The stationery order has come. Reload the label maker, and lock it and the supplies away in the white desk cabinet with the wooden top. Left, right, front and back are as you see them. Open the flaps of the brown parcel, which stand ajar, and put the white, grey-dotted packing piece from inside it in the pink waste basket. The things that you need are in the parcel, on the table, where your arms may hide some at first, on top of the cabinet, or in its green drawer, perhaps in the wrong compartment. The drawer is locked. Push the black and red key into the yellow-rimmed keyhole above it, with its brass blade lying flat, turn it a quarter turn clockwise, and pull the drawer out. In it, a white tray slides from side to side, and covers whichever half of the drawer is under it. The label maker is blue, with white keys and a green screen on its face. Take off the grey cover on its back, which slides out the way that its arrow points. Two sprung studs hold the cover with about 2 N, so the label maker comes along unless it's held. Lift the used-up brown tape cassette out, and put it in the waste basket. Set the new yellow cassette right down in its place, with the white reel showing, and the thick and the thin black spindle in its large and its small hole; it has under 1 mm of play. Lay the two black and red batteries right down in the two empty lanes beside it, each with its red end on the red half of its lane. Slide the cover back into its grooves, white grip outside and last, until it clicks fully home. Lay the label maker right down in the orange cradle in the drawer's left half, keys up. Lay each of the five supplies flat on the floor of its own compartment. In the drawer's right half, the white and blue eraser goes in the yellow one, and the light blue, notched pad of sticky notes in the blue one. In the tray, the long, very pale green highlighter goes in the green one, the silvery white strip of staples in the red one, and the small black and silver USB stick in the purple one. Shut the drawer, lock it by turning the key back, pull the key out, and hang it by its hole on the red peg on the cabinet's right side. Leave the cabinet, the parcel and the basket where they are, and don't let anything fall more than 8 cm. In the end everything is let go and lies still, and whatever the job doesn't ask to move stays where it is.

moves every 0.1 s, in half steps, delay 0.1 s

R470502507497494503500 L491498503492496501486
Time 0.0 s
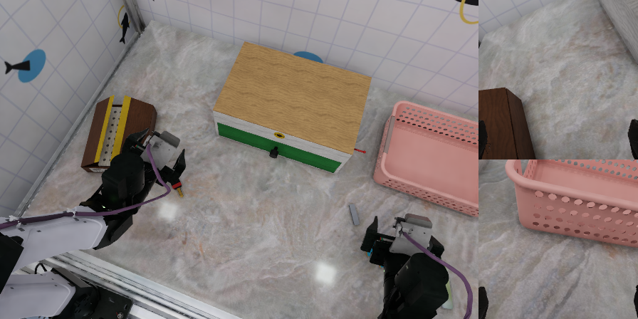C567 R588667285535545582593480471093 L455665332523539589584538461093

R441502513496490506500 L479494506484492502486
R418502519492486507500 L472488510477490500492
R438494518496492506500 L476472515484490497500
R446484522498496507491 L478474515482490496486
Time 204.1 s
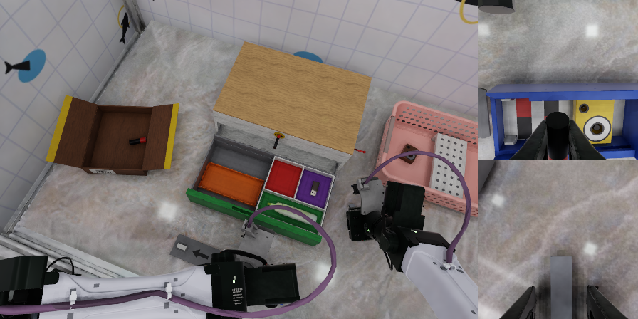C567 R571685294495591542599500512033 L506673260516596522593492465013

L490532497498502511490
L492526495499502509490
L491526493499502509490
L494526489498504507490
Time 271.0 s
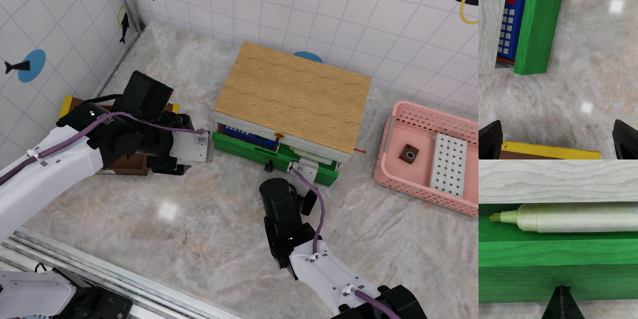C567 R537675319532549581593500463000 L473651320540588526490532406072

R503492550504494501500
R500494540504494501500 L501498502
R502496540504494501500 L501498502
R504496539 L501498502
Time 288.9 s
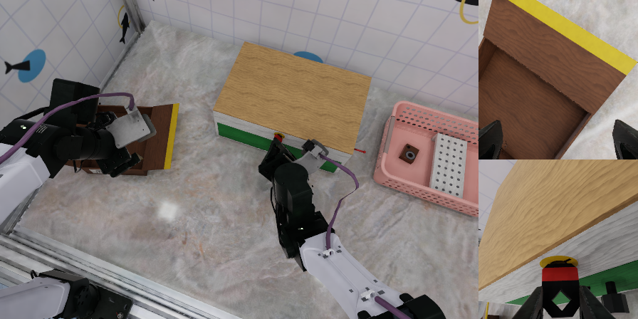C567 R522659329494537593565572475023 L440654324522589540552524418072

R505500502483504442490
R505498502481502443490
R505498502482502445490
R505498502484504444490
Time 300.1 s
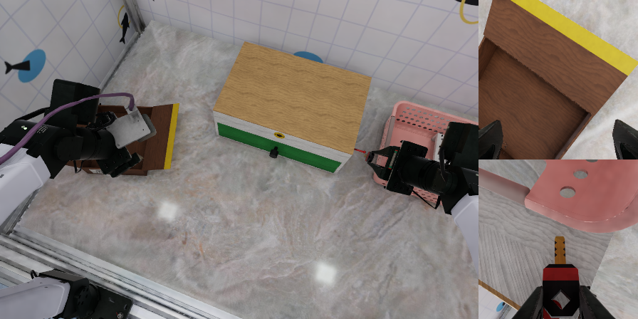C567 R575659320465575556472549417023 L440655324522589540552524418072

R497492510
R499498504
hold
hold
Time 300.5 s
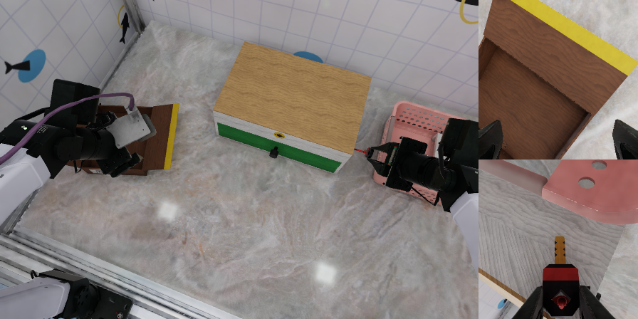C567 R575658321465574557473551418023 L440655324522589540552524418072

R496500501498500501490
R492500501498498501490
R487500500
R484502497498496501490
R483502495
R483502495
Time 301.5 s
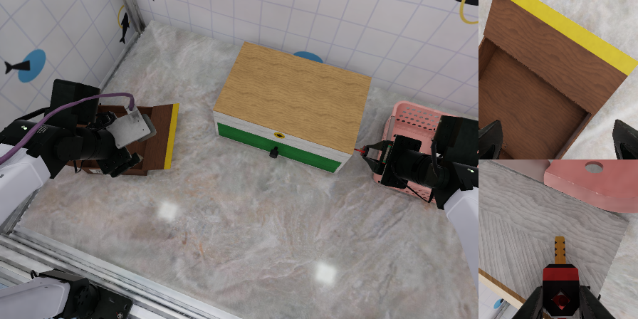C567 R571658323465574557476551418023 L440655324522589540552524418072

R480498497498496505490
R487498498
R490498497
R492500496
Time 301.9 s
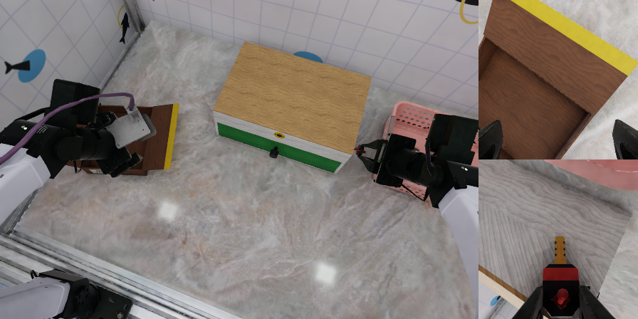C567 R570658323464574556477551417023 L440655324522589540552524418072

R492500495
R494500494
R492500495
R492500495
R494500494
R494500494
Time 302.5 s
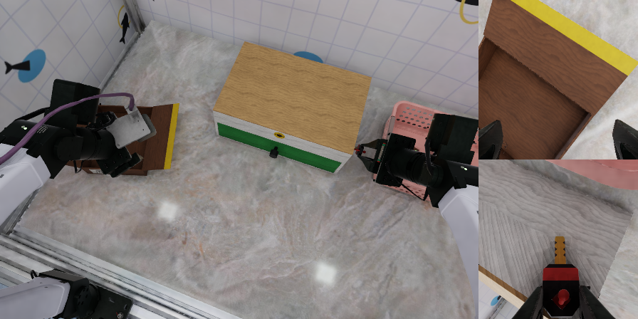C567 R569658323463574556476551417023 L440655324522589540552524418072

R496500495
R497500497
R499500496
R499500496
R499500496
R499500496
R499500496
R499500496
R499500496
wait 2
R497500499500498500538
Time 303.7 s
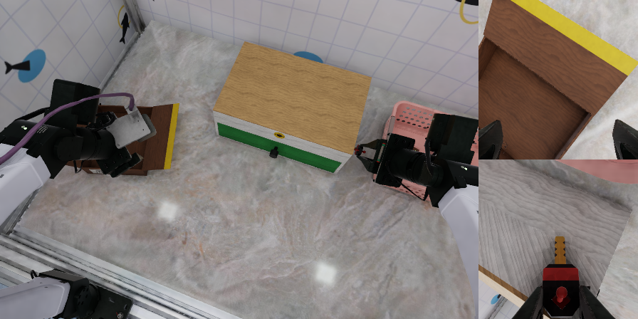C567 R569658323463574556476550417023 L440655324522589540552524418072

R497498499500498500538
R500498500502500499525
R504498505
R506496506505502496500
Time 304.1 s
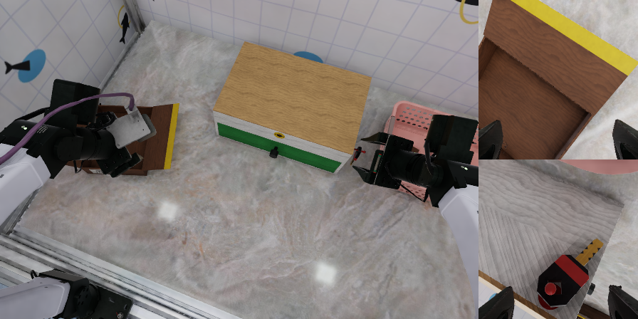C567 R568658322460574554476548416060 L440655324522589540552524418072

R506498506505502496500
R506498506505502496500
R506498506
R522484490
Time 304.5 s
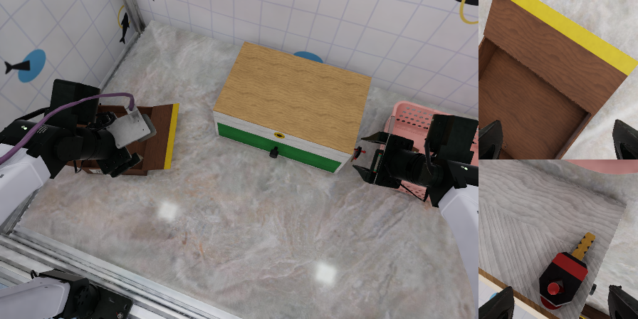C567 R568658322461574555476549416060 L440655324522589540552524418072

R537472474
R551460458
R560446444
R557426435
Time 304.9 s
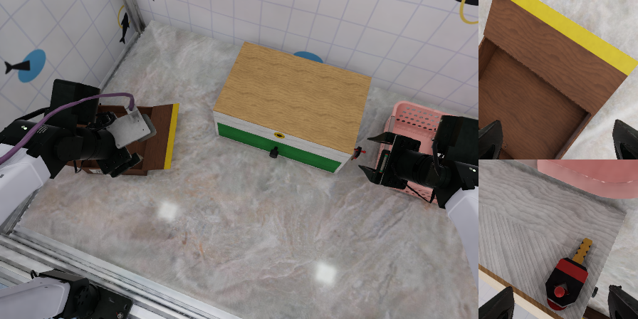C567 R573656321463574556475550417060 L440655324522589540552524418072

R545414430
R534396430498492501500
R533378433500492500500
R519398446502492499500
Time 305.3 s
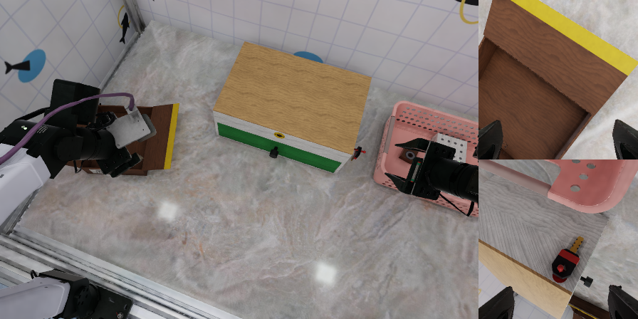C567 R582647314464575556474550417060 L440655324522589540552524418072

R503432454501492502500
R489466464497492503500
R489480474497494503500
R491478482
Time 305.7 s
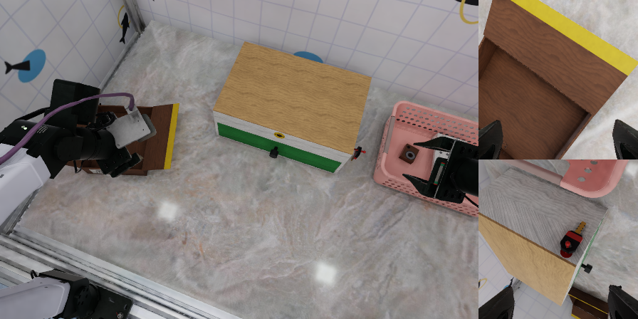C567 R584639310464575556475550417060 L440655324522589540552524418072

R493476486
R496476489
R497476492
R501480496
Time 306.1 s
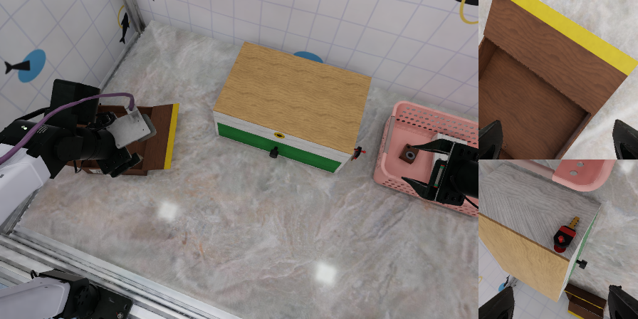C567 R583637308462575554477549416060 L440655324522589540552524418072

R504490499
R504498501
R503506501
R501506502
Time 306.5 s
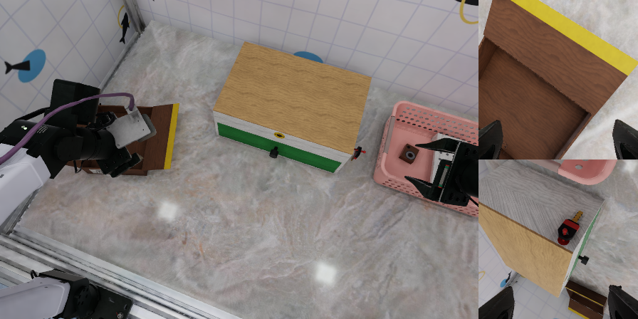C567 R583635308462574555477550417060 L440655324522589540552524418072

R501506502
R501506502
R501506502
R501504502
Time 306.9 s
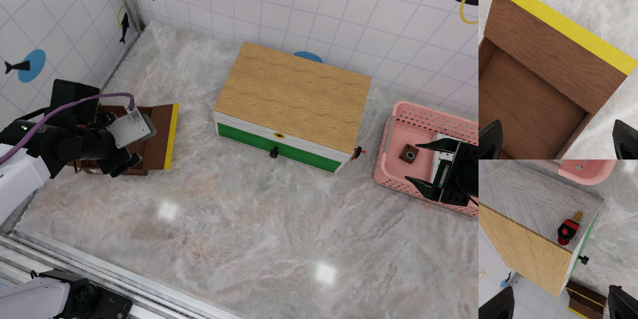C567 R583635308462574555477550417060 L440655324522589540552524418072

R501504502
R501504502
R501504502
R501504502
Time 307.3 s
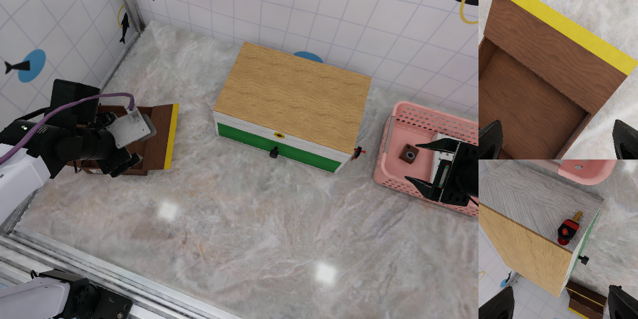C567 R583635308462574555477550417060 L440655324522589540552524418072

R501504502
R501504502
R501504502
R501504502
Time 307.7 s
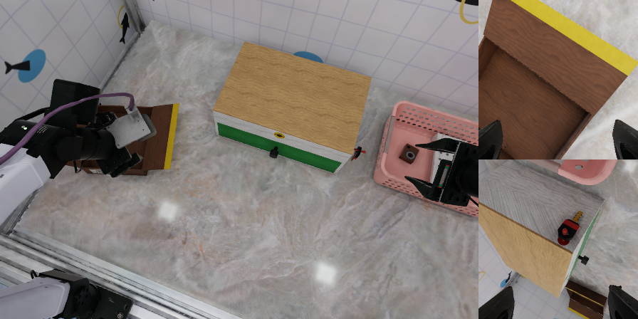C567 R583635308462574555477550417060 L440655324522589540552524418072

R501504502
R500504500
R501504502
R501504502
R500504500
R500504500
R501504502
R500504500
hold
R500504500
done
